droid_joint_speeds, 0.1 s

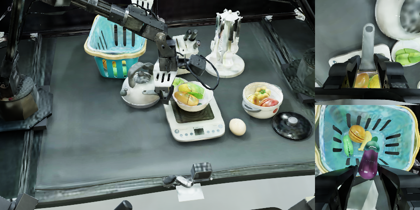R joints -15 36 -41 -11 76 -4, 178 92 180, 26 26 -93, 96 -18 22, 34. L joints -8 19 6 -1 58 7, -68 32 81, -4 -10 -99, 96 -27 -1, 27. Camera -1005 192 887, 74 -11 -66, -14 -99 0

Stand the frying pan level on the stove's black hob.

[-0.05, 0.27, 0.00, 0.00, -0.27, 0.00, 1.00, 0.00, -0.01, 0.01, 0.00, 0.01, 0.00, 1.00]
